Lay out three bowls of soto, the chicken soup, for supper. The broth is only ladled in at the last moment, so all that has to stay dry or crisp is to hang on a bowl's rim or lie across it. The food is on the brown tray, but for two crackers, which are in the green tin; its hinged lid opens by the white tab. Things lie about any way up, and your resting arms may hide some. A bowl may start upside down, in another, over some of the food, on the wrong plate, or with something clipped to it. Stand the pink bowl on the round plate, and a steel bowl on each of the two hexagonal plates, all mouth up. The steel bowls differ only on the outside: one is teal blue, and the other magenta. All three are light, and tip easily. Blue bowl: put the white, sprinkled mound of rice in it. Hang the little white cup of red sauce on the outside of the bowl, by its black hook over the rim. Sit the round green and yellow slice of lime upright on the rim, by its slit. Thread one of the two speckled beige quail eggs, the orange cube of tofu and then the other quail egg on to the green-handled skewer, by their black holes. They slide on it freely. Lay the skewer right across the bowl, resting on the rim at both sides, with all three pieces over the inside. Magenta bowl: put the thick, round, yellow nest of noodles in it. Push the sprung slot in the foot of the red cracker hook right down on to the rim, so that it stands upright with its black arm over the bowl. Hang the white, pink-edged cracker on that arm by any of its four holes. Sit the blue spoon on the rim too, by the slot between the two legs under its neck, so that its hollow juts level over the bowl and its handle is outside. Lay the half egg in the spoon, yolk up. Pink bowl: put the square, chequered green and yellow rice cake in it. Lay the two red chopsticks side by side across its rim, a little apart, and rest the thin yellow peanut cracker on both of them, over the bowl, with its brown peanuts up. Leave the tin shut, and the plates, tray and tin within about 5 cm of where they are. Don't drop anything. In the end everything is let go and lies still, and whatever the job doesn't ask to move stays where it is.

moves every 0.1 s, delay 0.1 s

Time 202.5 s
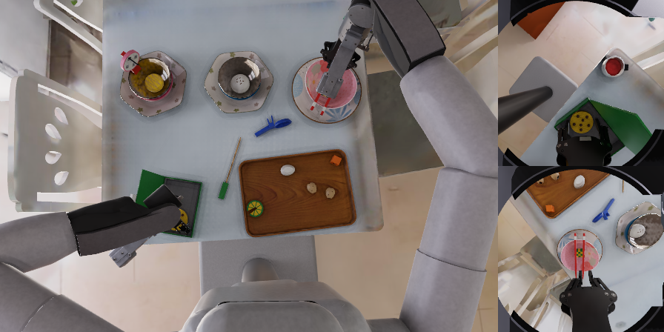C581 R551709349500600499410500545015e577624278 L448750257494600496432499573067e391640238

L499499501500500500460
L500499500500500500460
L500500500500500500460
L500500500500500500460
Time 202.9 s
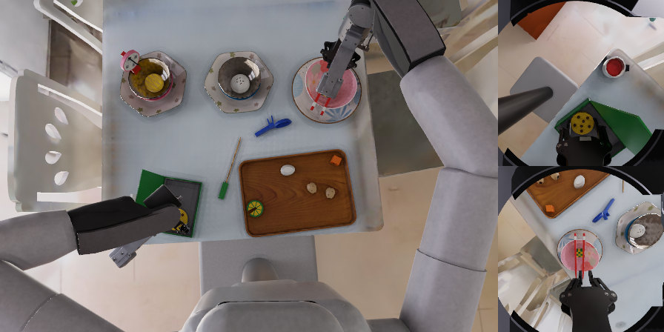C581 R551709349500600499410500545015e577624278 L448750257494600496432499574059e391638239

L500500500500500500460
hold
L501487500
L501473500
L515469507
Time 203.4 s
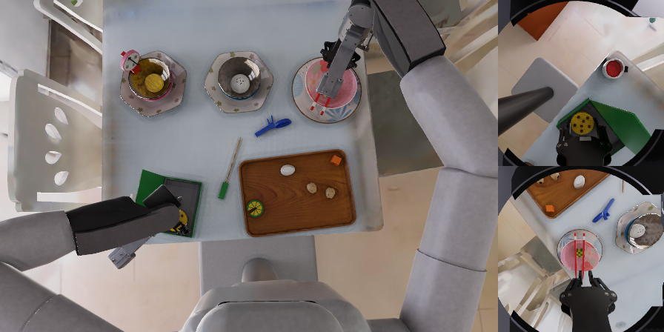C581 R551709349500600499410500545015e577624278 L448745256494600495432500573059e392636240

L529470515501499500490
L548482523501498500490
L560493528502496500490
L564499528502496500490
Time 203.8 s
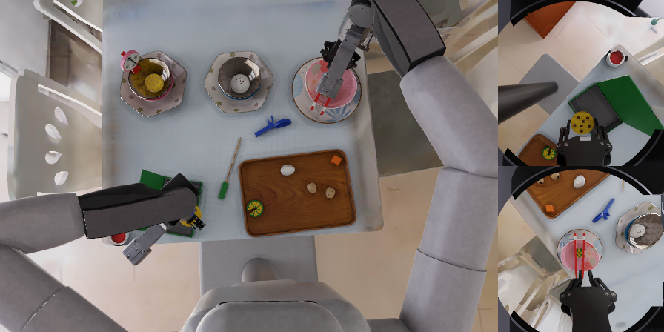C581 R551709349500600499410500545015e577624278 L465737263494600494428500569059e402632251

L565500527501496500490
L565501526501496500490
L566501527501496500490
L563503525501496500490
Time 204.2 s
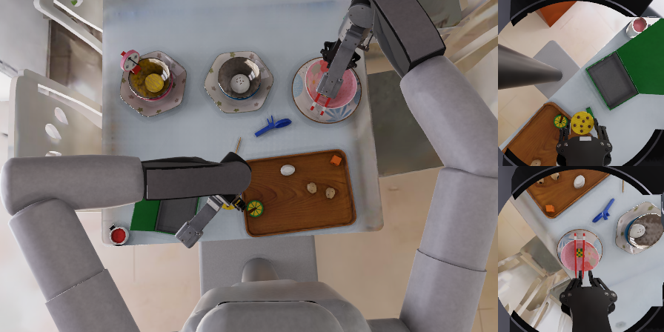C581 R551709349500600499410500545015e577624278 L491737273494600494423499564059e425633268

L560506524501496500490
L544512516
L529516510
L513511504
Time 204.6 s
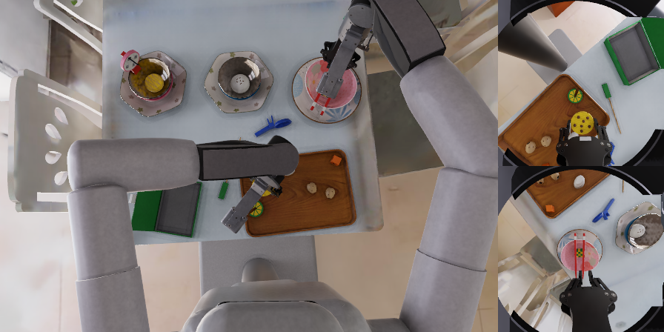C581 R551709349500600499410500545015e577624278 L509741281494600495421498561059e442636273

L505504500e502508500
Le498505500
hold
hold
